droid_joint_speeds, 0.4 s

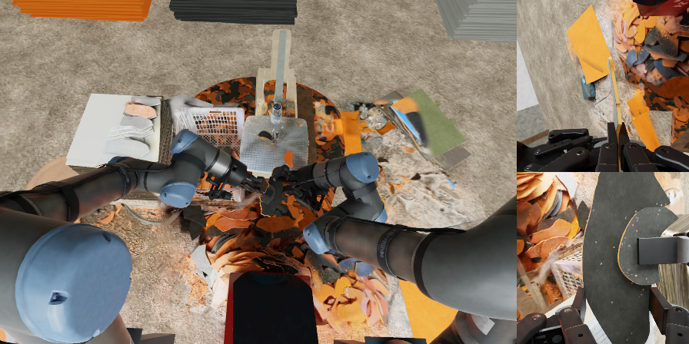R joints -56 -115 -126 5 116 -124, 497 -66 69, 17 64 -75, 20 72 66, 58. L joints -100 -115 -114 -45 40 194, 460 -34 85, -17 -75 -64, 30 59 -76, 3. Camera 113 -15 897, 46 1 -89, 3 -100 0

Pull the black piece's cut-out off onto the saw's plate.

[0.00, 0.00, 0.00, 0.00, 0.00, 0.00, 0.46, -0.01, 0.02, 0.00, -0.06, -0.07, 0.62, 1.00]
